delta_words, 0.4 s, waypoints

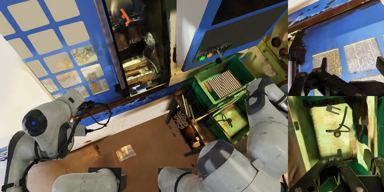R 543 908 287, -9 99 7, -42 -10 90, 43. L -297 752 277, 1 87 49, -100 -1 2, 88. Camera 1143, -1 93 38, 100 1 0

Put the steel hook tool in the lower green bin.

R right 8 up 15 near 1 tipaway 0 close 1
